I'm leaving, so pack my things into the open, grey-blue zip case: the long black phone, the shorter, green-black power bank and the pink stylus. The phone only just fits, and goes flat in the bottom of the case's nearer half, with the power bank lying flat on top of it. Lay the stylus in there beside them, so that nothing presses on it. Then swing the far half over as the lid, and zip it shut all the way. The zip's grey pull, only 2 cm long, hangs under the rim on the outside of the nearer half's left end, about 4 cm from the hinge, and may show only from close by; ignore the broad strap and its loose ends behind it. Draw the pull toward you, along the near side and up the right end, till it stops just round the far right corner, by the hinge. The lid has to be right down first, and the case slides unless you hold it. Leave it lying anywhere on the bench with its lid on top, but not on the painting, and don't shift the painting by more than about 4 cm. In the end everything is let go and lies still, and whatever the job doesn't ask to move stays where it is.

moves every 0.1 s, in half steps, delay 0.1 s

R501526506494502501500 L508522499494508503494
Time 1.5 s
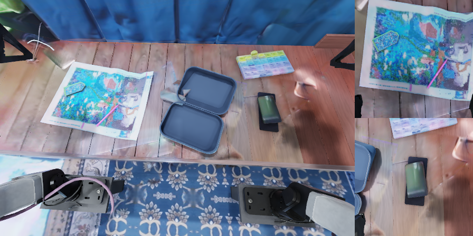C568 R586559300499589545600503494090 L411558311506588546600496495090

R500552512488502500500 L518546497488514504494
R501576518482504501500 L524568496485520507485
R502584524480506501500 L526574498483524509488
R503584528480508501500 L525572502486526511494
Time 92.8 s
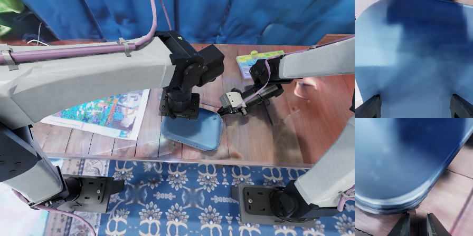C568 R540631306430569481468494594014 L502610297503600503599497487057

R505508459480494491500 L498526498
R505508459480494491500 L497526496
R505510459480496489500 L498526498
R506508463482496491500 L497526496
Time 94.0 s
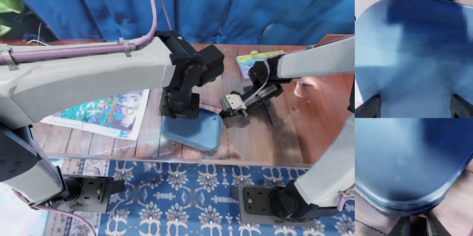C568 R541632303433570475465501594014 L502610297503600503599497487057

R498502490 L498526498
R498502490 L497526496
R498502490 L497526496
R500502490 L497526496
R498502490 L498526498
R498502490 L498526498
R498502490 L497526496
R499502492 L497526496
R497502492495500493500 L497532496
R495502493494500487500 L498538498
R493502495495492485500 L498544498
R494502499495484485500 L497550496
R490500504496476487500 L497550496
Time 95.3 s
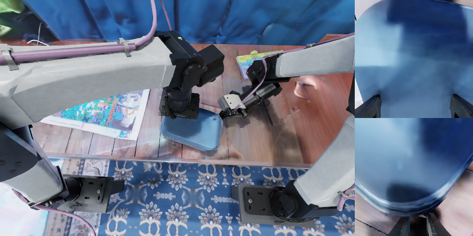C568 R541632302438573472463504593014 L502610297503600503599498487057

R487500508496470488500 L497548496
R482502515500472486500 L498542498
R477502522504476487500 L500538498
R476504526507484491500 L499536496
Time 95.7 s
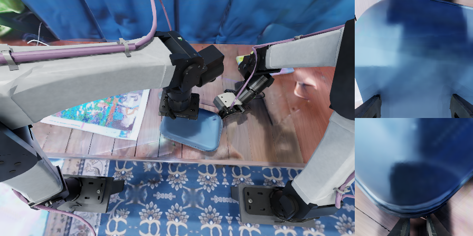C568 R541631303451577460452514587014 L502610297503600503599498487057

R472504527508490499500 L499532496
R466504530511494506500 L499530496
R463502533512496510500 L499526496
R461502535512498512500 L499526496
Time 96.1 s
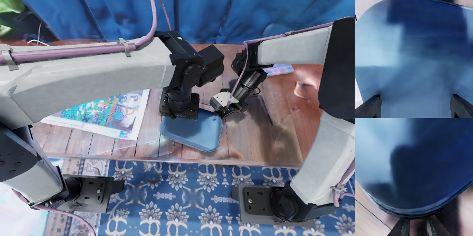C568 R541631303460580456447519583014 L502610297503600503599498487057

R458504537512498514500 L499526496
R454504540515498518500 L499526496
R454504540517500517500 L499526496
R454504540517502519500 L499526496
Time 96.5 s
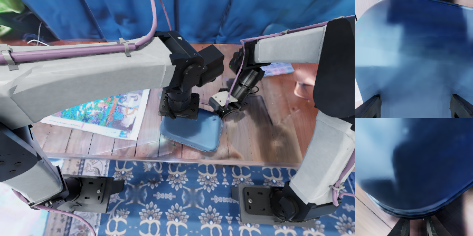C568 R541631303463580454446522581014 L502610297503600503599498487057

R454504540517502519500 L500526498
R454504540517502519500 L499526496
R454504540518502521500 L499526496
R454504540518502521500 L499526496
R454504540518502521500 L500526498
R456504540518502521500 L500526498
R454504540518502521500 L499526496
R454504540518502521500 L499526496
R454504540518502521500 L499526496
R456504540518502521500 L499526496
R454504540518502521500 L499526496
R500500500500500500500 L500500500500500500500
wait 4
R498500502505506505500 L500508500
R496500503508510511500 L500514500498498500500
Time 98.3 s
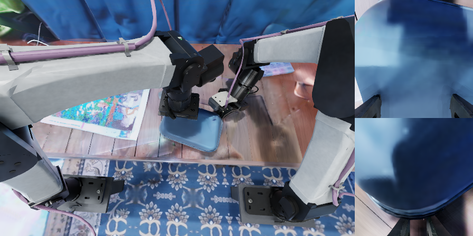C568 R541631303463581453445522581014 L502610297502600503599498487057

R496500503508512511500 L500514500
R496500511512514514500 L500520498496498503500
R495500517517518515500 L502526498
R495500517516516514500 L502526498494496503500
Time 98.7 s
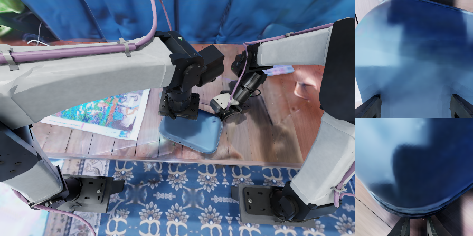C568 R541631301459579455448520583014 L502610297502600503599498487057

R495498519517518515500 L502526498496496503500
R495498521519518517500 L502526498
R493498521519522519500 L501524496
R494496523521522519500 L500526498
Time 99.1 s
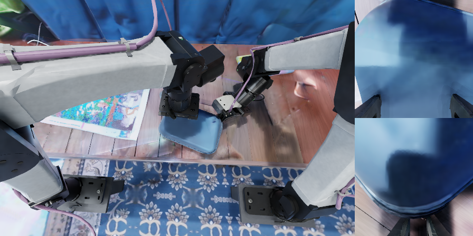C568 R541631300451579463453512587014 L502610297502600503599498487057

R494496523516512514500 L501524496
R494498523514500510500 L501526496
R491498522511494506500 L501526496
R491498522511488506500 L500526498
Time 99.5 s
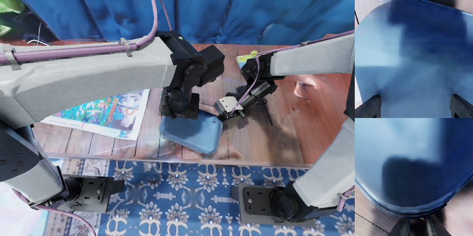C568 R541632300446578468457508590014 L502610297502600503599498487057

R491498522511490506500 L500526498
R491498522511492506500 L500524498
R491498522511496506500 L501526496
R491498522511498506500 L501526496
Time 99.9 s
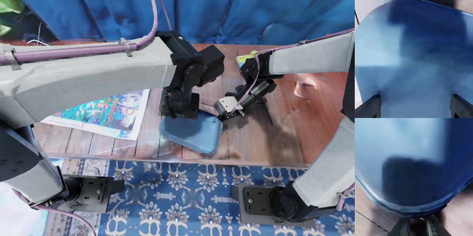C568 R541632300447578466454507588014 L502610297502600503599498487057

R491498522511498504500 L501526496
R491498522511498504500 L500524498
R491498522511498504500 L500524498
R493498521509500505500 L500524498
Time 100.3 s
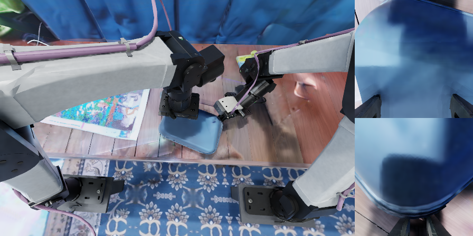C568 R540632300448578466453506588014 L502610297502600503599498487057

R495498519509502505500 L501526496
R495498519507502505500 L501526496
R495498517507502505500 L501524496
R495498517507502505500 L500524498
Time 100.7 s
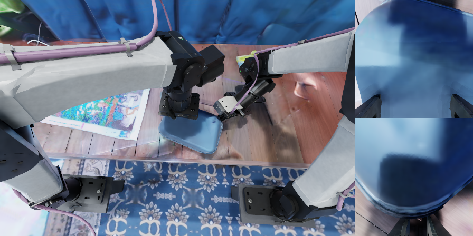C568 R540632302447578467452504588014 L502610297502600503599498487057

R498498511 L502524498
R497498509 L502526498
R497498509 L501524496
R497498509 L502524498
R499498508 L502524498
R499498506 L502524498
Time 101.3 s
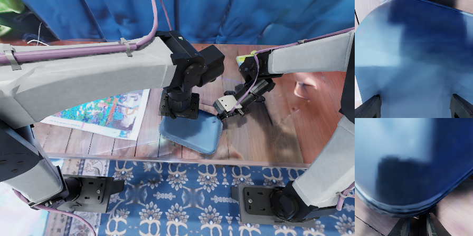C568 R540632302446578468452503588014 L502610297502600503599498488057

L502524498
L502524498
L502524498
L501524496
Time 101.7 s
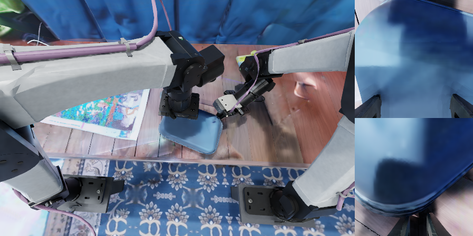C568 R539632303445578469452501588014 L502610297502600503599499488057

R502498498 L502524498
R503498493 L502524498
R505498491 L500524498
R505498491 L501526496
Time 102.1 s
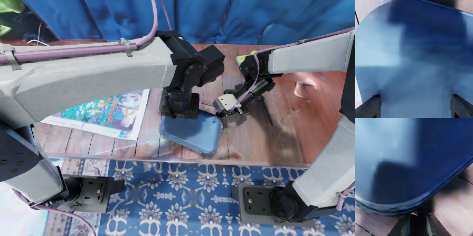C568 R539632304444578470452500588014 L502610297502600503599499488057

R505498491 L501526496
R503494493 L501532496
R501490496 L500536498
R501490496493508495500 L500542498
R503492493489514494500 L502548498
R502494489491512493500 L501548496
R500494488493506495500 L501548496
